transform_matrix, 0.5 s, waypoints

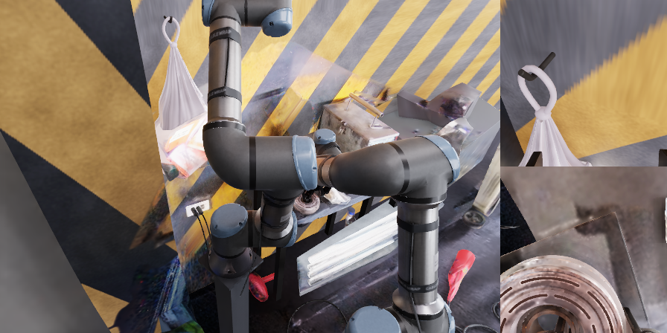R 404 202 19, 0 0 -100, 88 -47 0, 44. L 244 551 676, -11 81 -57, 99 13 0, 87. Camera -487 -323 1041, 55 54 -64, 70 -71 0
right matrix: 0.471 0.882 -0.003 0.404 0.882 -0.471 0.001 0.202 -0.001 -0.003 -1.000 0.019; gripper: 0.044
left matrix: -0.074 0.992 -0.107 0.244 0.565 0.129 0.815 0.551 0.822 0.000 -0.570 0.676; gripper: 0.087

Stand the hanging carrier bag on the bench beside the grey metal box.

right matrix: 0.451 0.890 0.059 0.429 0.878 -0.455 0.146 0.197 0.157 -0.014 -0.987 0.093; gripper: 0.004
left matrix: -0.074 0.992 -0.107 0.244 0.565 0.130 0.815 0.552 0.822 0.000 -0.570 0.676
